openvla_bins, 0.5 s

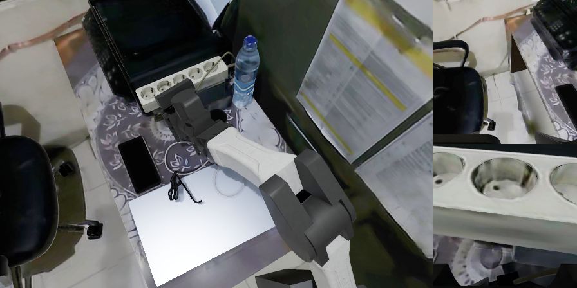R -98 -54 771, -46 -34 82, 81 -54 23, 40. L -422 98 462, -19 -42 89, 97 -21 10, 74. Camera 699, 0 -42 -91

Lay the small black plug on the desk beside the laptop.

128 128 127 128 127 129 70 128 128 128 128 128 128 255
